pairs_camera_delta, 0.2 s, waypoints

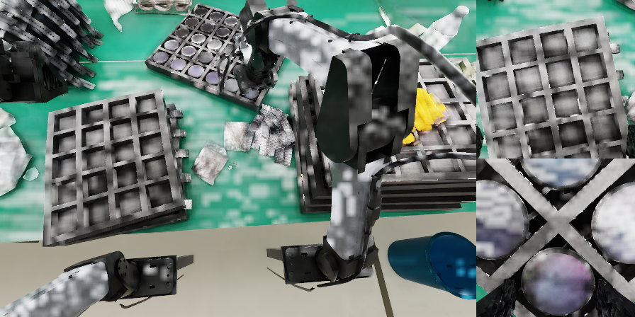R 38 -209 626, -12 14 98, 94 -29 16, 55. L -299 -101 293, -6 -12 99, 100 -6 6, 94. Camera 547, 3 -39 -92

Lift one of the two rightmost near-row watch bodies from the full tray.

R: position x=+1 y=+5 z=+9 rotation rx=-0.6 ry=+0.3 rz=-0.2 grip=-1
